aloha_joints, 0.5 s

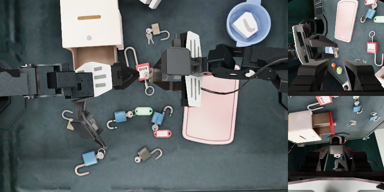R joints -11 -8 29 30 22 -28, 31 -12 191, -6 78 -63, -99 1 12, 31. L joints 3 -18 30 2 26 88, 27 47 229, 5 -79 -61, -4 61 -79, 30. Camera -2 16 869, -2 0 -100, -1 -100 0
[0.054, -0.313, 0.529, 0.040, 0.453, 1.532, 0.54, -0.193, -0.138, 0.506, 0.521, 0.376, -0.485, 0.56]

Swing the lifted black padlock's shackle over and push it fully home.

[0.053, -0.313, 0.529, 0.040, 0.453, 1.532, 0.54, -0.193, -0.152, 0.535, 0.541, 0.344, -0.655, 0.00]
